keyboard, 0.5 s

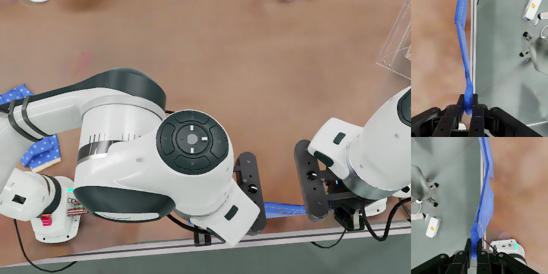R 235 653 50, 2 99 -17, -10 17 98, 12. L -14 656 27, 1 99 -17, 9 -17 -98, 12. Camera 1202, -1 96 27, 100 1 0

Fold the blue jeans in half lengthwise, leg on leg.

R> x11 L> d1 x12
